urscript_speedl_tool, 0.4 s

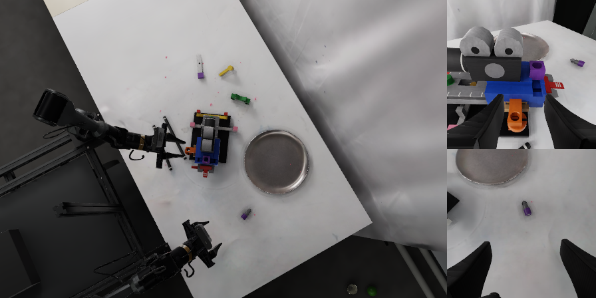R -38 1239 -90, 57 74 35, 53 0 -85, 77. L -155 1294 212, 92 38 -11, -10 -3 -99, 44. Camera 1442, 0 99 16, 100 0 0

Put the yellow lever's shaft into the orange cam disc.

speedl(in_tool([-0.001, -0.001, 0.001, 0.02, -0.02, 0.00]), a=5) # right
rq_move(57) # right
speedl(in_tool([0.214, -0.121, 0.056, 0.22, 0.40, -0.15]), a=5) # left
rq_move(174) # left
